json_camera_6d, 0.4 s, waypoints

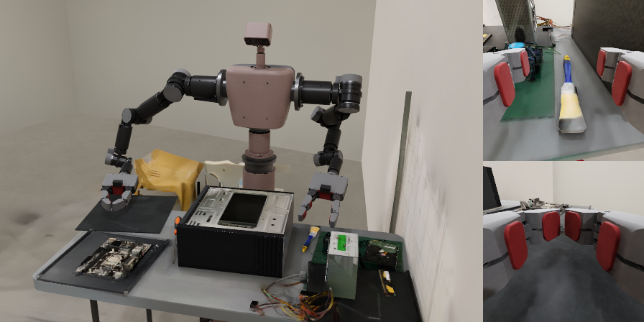R -541 193 1968, 3 44 -90, -100 0 -3, 9. L 288 227 1828, -35 59 -72, -93 -13 35, 106. Camera 912, 0 -94 -34
{"right": {"position": [-0.541, 0.193, 1.968], "rotation": [0.012, -0.900, -0.435, -0.999, 0.002, -0.032], "gripper": 0.009}, "left": {"position": [0.288, 0.227, 1.828], "rotation": [-0.113, -0.794, -0.597, -0.928, -0.130, 0.349], "gripper": 0.106}}

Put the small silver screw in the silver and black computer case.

{"right": {"position": [-0.434, 0.214, 1.863], "rotation": [-0.025, -0.919, -0.394, -1.000, 0.025, 0.003], "gripper": 0.008}, "left": {"position": [0.288, 0.227, 1.828], "rotation": [-0.113, -0.794, -0.597, -0.928, -0.130, 0.349], "gripper": 0.106}}
